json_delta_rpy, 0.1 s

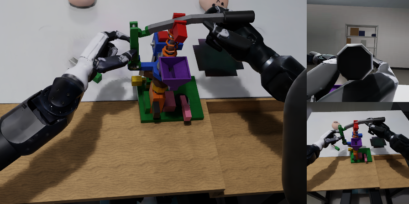R 514 -20 357, -2 95 33, 100 1 5, 9, tips -4 100 166, -3 130 182, -16 93 120, -33 96 122, -55 97 120. L 516 116 264, 12 -99 -11, 99 11 6, 16, tips 0 114 157, 0 155 167, 8 104 106, 27 105 107, 46 109 110. Camera 3 195 849, 53 -16 -83, -9 -99 13

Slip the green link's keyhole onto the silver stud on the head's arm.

{"right": {"grip": 0.03}, "left": {"position": {"x": 0.3, "y": 0.8, "z": 0.7}, "grip": 0.10}}
